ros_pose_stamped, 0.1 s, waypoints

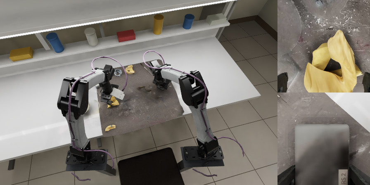R 462 -150 21, 32 -25 -91, -57 -82 3, 54. L 346 191 44, -4 -11 -99, -95 32 1, 81. Camera -146 23 908, 52 0 -85, -3 -100 -1
right_pose: {position: {x: 0.4625, y: -0.1503, z: 0.0206}, orientation: {x: 0.935, y: -0.288, z: 0.193, w: 0.073}}
right_gripper: {position: 0.0544}
left_pose: {position: {x: 0.3459, y: 0.1912, z: 0.0441}, orientation: {x: 0.581, y: -0.812, z: 0.031, w: 0.050}}
left_gripper: {position: 0.0809}

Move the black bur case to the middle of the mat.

right_pose: {position: {x: 0.4618, y: -0.1404, z: 0.0556}, orientation: {x: 0.950, y: -0.232, z: 0.202, w: 0.057}}
right_gripper: {position: 0.0400}
left_pose: {position: {x: 0.3410, y: 0.1909, z: 0.0371}, orientation: {x: 0.583, y: -0.810, z: 0.024, w: 0.055}}
left_gripper: {position: 0.0802}
